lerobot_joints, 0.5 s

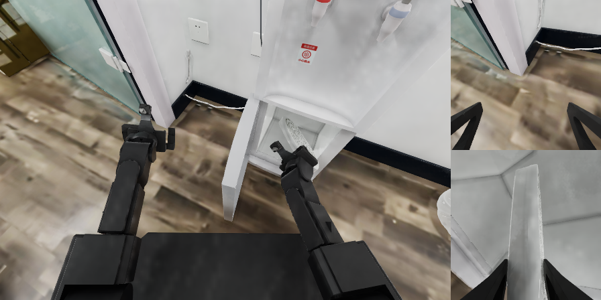R joints -3 1 9 -70 53 -7 30, 573 -222 223, 82 -35 -45, 21 -55 81, 40. L joints 5 -8 -1 86 -1 1 -34, 605 264 306, 84 9 -54, 1 -99 -15, 99. Torso joints 300. Base. Camera 220 27 827, 51 1 -86, 1 -100 -1
{"right_j1.pos": -3.1, "right_j2.pos": 1.1, "right_j3.pos": 9.4, "right_j4.pos": -70.0, "right_j5.pos": 52.8, "right_j6.pos": -6.9, "right_j7.pos": 30.3, "right_grip.pos": 40, "left_j1.pos": 5.4, "left_j2.pos": -7.7, "left_j3.pos": -0.7, "left_j4.pos": 85.6, "left_j5.pos": -1.1, "left_j6.pos": 0.6, "left_j7.pos": -34.3, "left_grip.pos": 99, "t1.pos": 300.0, "forward.pos": 0.0, "left.pos": 0.0, "turn_left.pos": 0.0}

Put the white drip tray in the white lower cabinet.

{"right_j1.pos": -14.1, "right_j2.pos": 0.1, "right_j3.pos": 7.7, "right_j4.pos": -48.0, "right_j5.pos": 49.7, "right_j6.pos": -15.3, "right_j7.pos": 22.2, "right_grip.pos": 34, "left_j1.pos": 5.4, "left_j2.pos": -7.7, "left_j3.pos": -0.7, "left_j4.pos": 85.6, "left_j5.pos": -1.1, "left_j6.pos": 0.6, "left_j7.pos": -34.3, "left_grip.pos": 99, "t1.pos": 300.0, "forward.pos": 0.0, "left.pos": -0.1, "turn_left.pos": 0.0}
